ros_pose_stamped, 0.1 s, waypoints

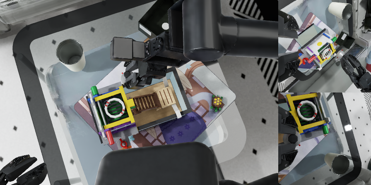R 377 -40 244, 14 43 -89, 95 -32 -1, 20. L 225 261 265, 35 -77 -53, -62 -61 49, 29. Camera 130 16 1174, 20 -7 -98, -33 -94 0
right_pose: {position: {x: 0.3771, y: -0.0398, z: 0.2442}, orientation: {x: -0.791, y: -0.566, z: -0.187, w: 0.139}}
right_gripper: {position: 0.0198}
left_pose: {position: {x: 0.2248, y: 0.2612, z: 0.2651}, orientation: {x: 0.843, y: -0.232, z: 0.309, w: 0.374}}
left_gripper: {position: 0.0288}

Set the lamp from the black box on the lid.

right_pose: {position: {x: 0.3492, y: -0.0127, z: 0.2587}, orientation: {x: -0.748, y: -0.619, z: -0.184, w: 0.150}}
right_gripper: {position: 0.0000}
left_pose: {position: {x: 0.2248, y: 0.2612, z: 0.2652}, orientation: {x: 0.842, y: -0.232, z: 0.309, w: 0.376}}
